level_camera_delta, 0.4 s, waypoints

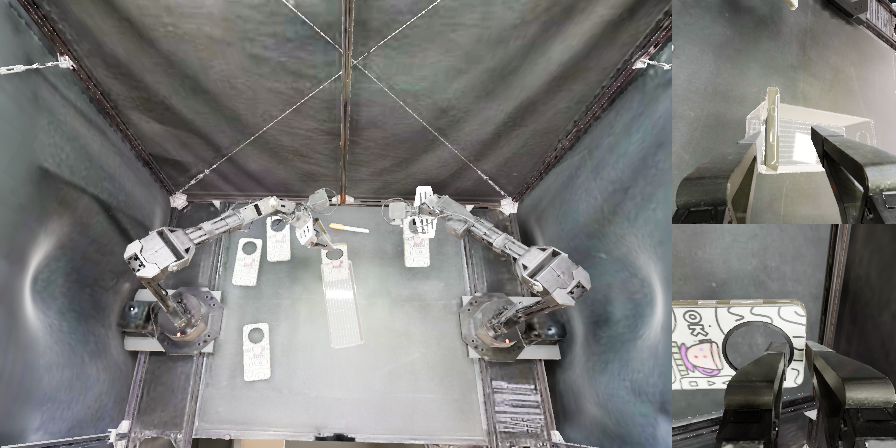R 251 1113 540, -13 94 32, -3 -33 94, 13. L -25 1068 437, 72 65 -24, 18 -52 -84, 40. Camera 1255, 0 91 42, 100 0 0

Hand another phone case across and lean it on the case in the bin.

R417413463542472512487 L574446532471474498501
